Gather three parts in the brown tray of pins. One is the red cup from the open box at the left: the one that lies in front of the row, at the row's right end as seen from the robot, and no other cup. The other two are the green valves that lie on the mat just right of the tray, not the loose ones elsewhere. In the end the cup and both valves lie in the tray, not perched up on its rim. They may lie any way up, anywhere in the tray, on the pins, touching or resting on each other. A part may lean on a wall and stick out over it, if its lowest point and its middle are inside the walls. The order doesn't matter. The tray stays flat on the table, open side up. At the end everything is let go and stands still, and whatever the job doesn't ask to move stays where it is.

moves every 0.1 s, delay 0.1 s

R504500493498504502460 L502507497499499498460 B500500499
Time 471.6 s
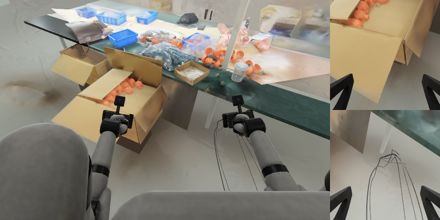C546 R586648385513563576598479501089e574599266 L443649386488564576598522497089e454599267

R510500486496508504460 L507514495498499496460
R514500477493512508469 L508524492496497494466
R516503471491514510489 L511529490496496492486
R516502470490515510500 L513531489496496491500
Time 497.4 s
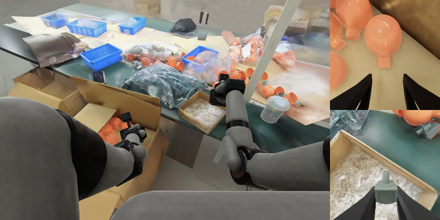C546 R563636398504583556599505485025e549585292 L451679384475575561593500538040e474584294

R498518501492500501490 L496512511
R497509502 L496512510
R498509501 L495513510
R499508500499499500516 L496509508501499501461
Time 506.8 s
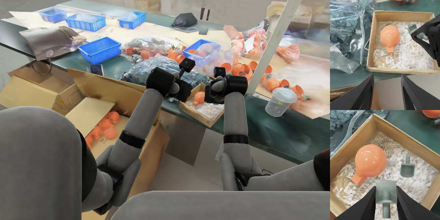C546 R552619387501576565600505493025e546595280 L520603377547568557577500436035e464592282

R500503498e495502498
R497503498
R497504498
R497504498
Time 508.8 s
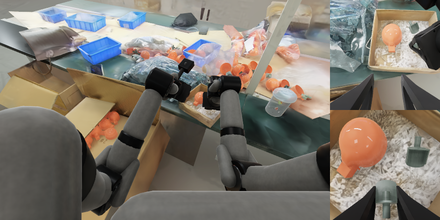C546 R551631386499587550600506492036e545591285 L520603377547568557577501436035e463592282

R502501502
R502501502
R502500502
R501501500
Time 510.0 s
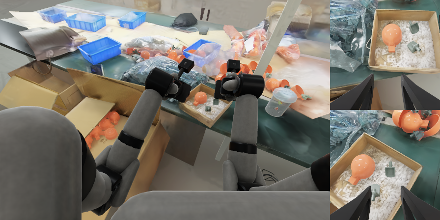C546 R560605381506567574599505487038e546598275 L520603377547568557577501436035e463592282

R496504499
R497503499
R497503499
R498502499
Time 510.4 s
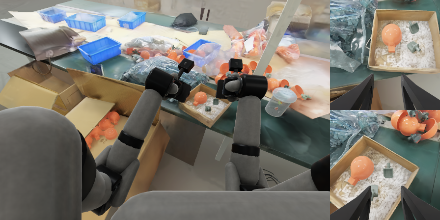C546 R560604381506567574599505488038e547599274 L520603377547568557577501436035e463592282

R499502500
hold
hold
hold
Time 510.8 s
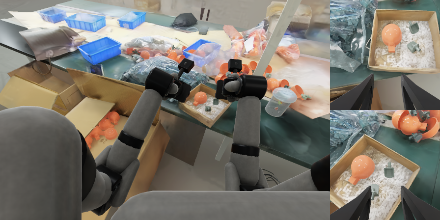C546 R559604381505567574599505488038e547599274 L520603377547568557577501436035e463592282

hold
hold
hold
hold
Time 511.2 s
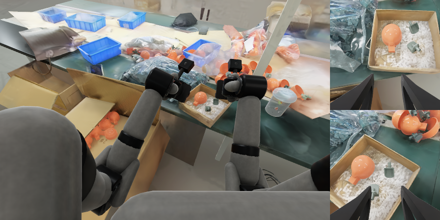C546 R559604381505567574599505488038e547599274 L520603377547568557577501436035e463592282

hold
hold
hold
hold
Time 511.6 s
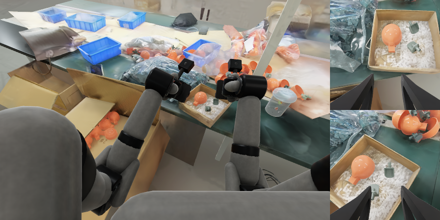C546 R559604381505567574599505488038e547599274 L520603377547568557577501436035e463592282

hold
hold
hold
hold
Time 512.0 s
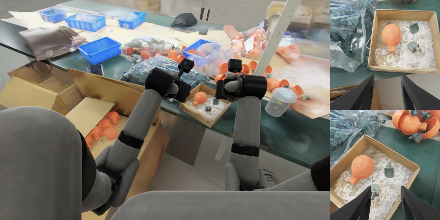C546 R559604381505567574599505488038e547599274 L520603377547568557577501436035e463592282

done
